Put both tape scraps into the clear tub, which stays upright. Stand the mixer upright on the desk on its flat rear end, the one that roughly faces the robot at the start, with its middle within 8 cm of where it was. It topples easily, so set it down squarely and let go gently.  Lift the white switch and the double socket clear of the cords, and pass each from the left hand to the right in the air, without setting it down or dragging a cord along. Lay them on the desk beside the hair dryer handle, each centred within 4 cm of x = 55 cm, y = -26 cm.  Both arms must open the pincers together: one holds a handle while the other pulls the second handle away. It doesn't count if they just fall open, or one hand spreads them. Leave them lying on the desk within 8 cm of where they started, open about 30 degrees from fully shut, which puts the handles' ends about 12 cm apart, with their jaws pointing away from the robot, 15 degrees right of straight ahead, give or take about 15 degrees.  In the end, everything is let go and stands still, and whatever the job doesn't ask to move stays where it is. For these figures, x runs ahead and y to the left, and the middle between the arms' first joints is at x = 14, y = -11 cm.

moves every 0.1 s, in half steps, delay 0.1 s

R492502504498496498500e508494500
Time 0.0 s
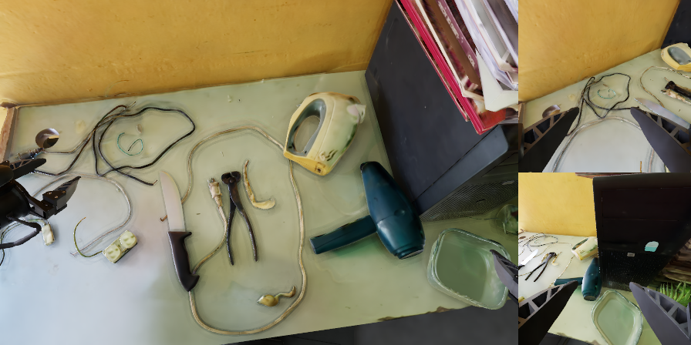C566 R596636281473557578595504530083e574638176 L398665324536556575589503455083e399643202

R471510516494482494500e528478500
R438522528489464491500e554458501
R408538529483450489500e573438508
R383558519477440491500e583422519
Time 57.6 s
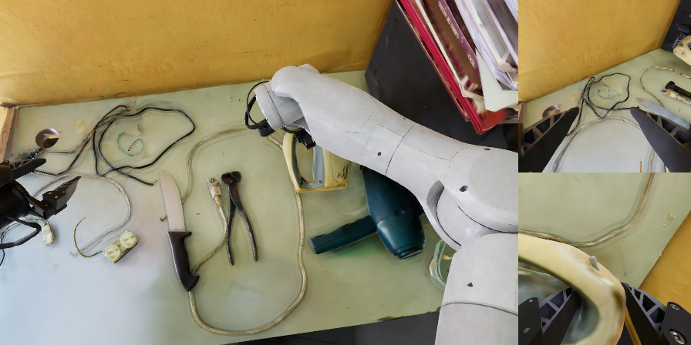C566 R523677362515591539459470586053e568603284 L398665324536556575589503455083e399643202

R517444525537524518490e540548468
R525442525535522516490e534540470
R525450521529518512490e527530474
R517468511518510507490e515520485
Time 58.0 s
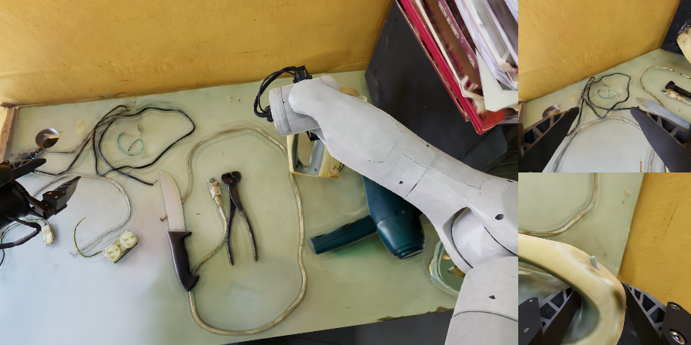C566 R528665367515580558478445581053e576611279 L398665324536556575589503455083e399643202

R502488504508504504490e506510494
hold
R496500500
R494500500
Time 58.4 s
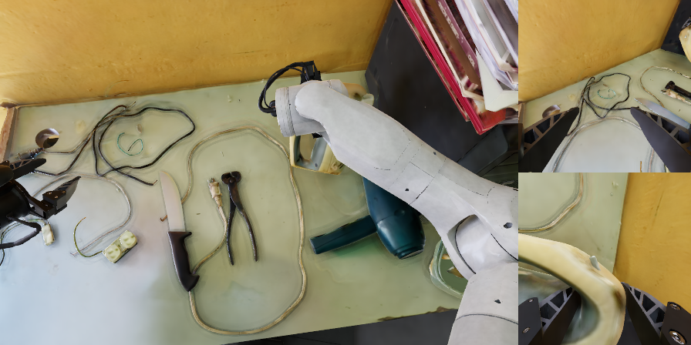C566 R530663368516577562483440578053e578613277 L398665324536556575589503455083e399643202

R494500500
hold
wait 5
R496498506502498500490e498504500
R483492519510496501490e490516499
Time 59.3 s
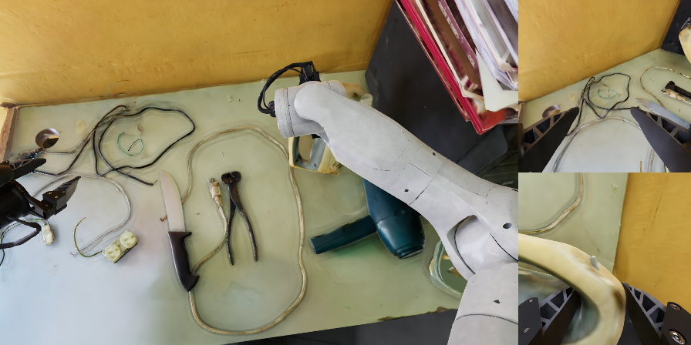C566 R529663368515576563482440578053e577614277 L398665324536556575589503455083e399643202

R466486534522494505490e482534497
R451480545532492506490e473552492
R445474549539492508490e463566486
R449468549545496511490e457578476
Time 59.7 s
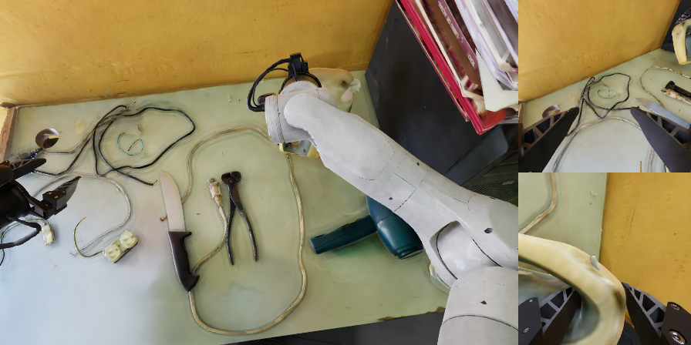C566 R521658377510563577480425563053e573622275 L398665324536556575589503455083e399643202

R460464542547500511490e452586467
R480464531549504509490e447588455
R501468516549508507490e445588443
R524480501544514505490e442584431
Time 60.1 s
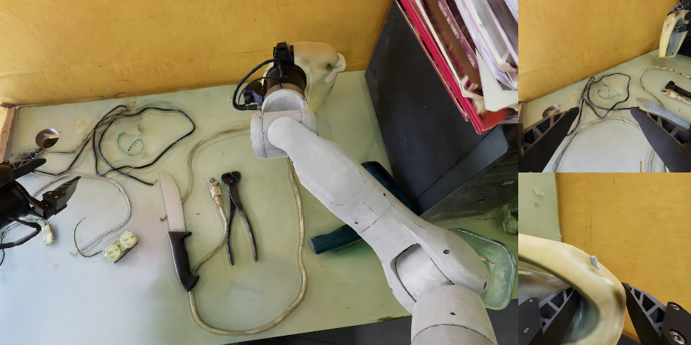C566 R515648386507530595485406531053e563638268 L398665324536556575589503455083e399643202

R543496485540518500490e441578423
R554510471536520494490e443568419
R560524458527520490490e445556417
R557534451521518487490e449546419
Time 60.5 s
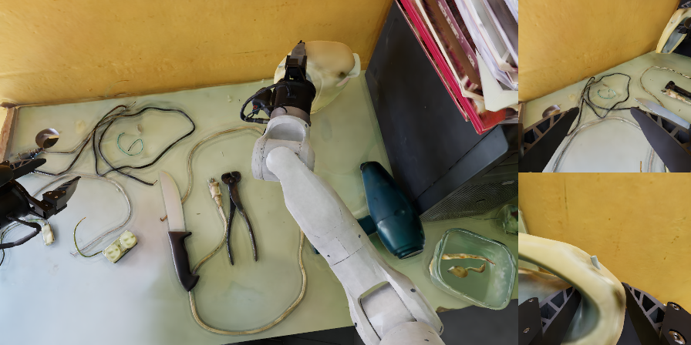C566 R524645382520500598484401503053e551653254 L398665324536556575589503455083e399643202

R549538449515516485490e456534426
R537538454511514485490e464524440
R524530463507508488490e473514453
R513516475504504492490e484508471
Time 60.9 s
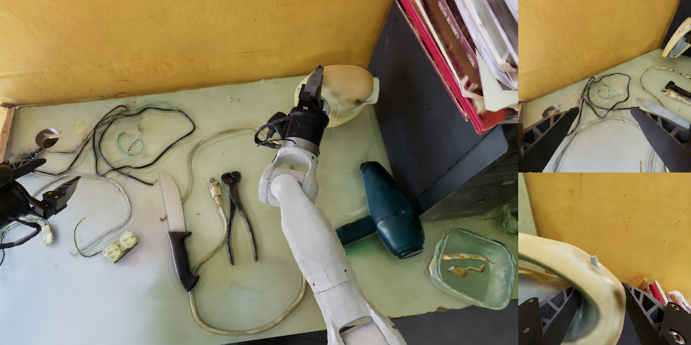C566 R533651373530487595474404494053e543660240 L398665324536556575589503455083e399643202

R501504490e493504488
R492492496
R492490498
R492492498
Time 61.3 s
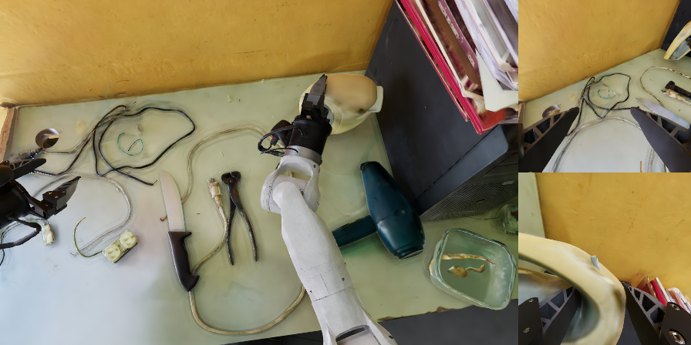C566 R535654371531486594472404495053e541661237 L398665324536556575589503455083e399643202

R492490500
R492490500
R494492500
R496494500
R498496500
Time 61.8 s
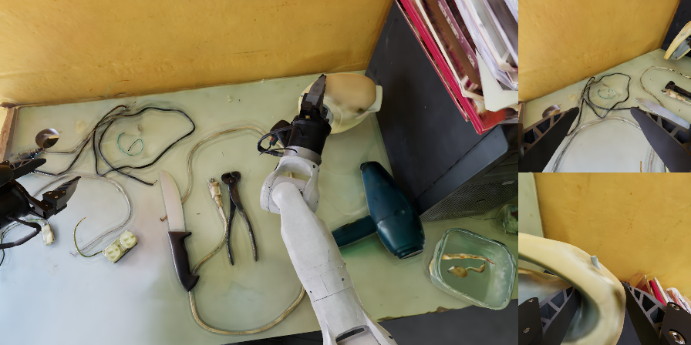C566 R535653371531485594472404494053e541661237 L398665324536556575589503455083e399643202

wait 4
R498506498
R498512496500498498490
R498514496
R500520496
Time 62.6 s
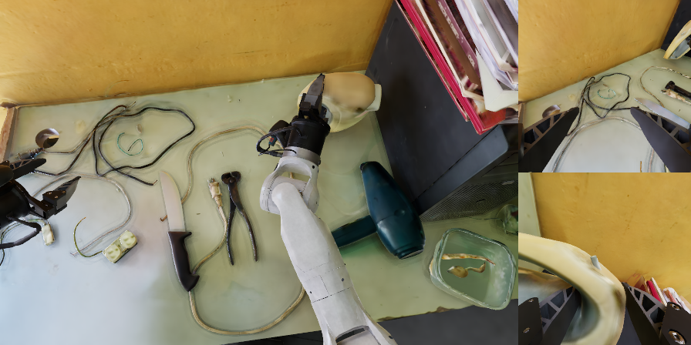C566 R534653371529484594471405493053e541661237 L398665324536556575589503455083e399643202

R500520494
R500520494498498500490
R500518494
R500518494498498498490
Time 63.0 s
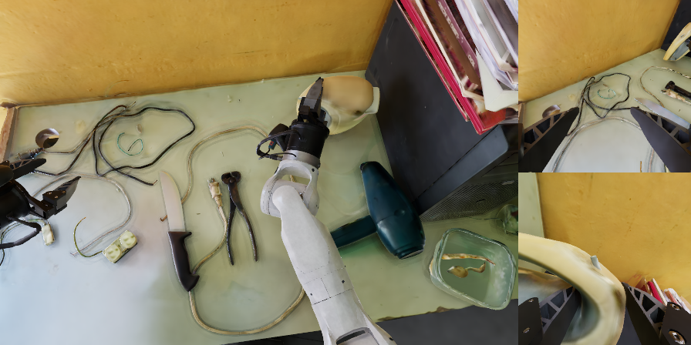C566 R533655370528484595470405492053e541661236 L398665324536556575589503455083e399643202

R500520494
R500518496e489502491
R500516498e488502493
R502516498
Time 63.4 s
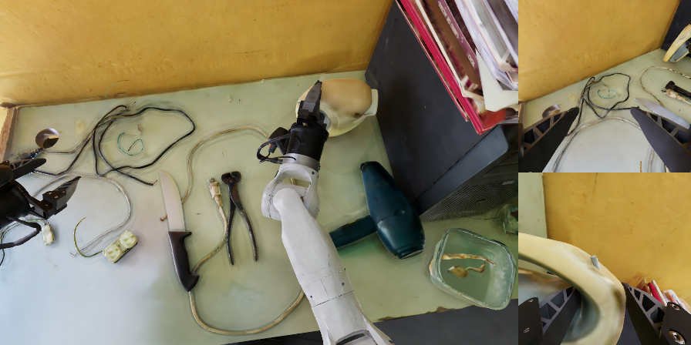C566 R533656369527484595470405492053e541661235 L398665324536556575589503455083e399643202

R504516498498500498490
R502516498
R502514498
R502514498
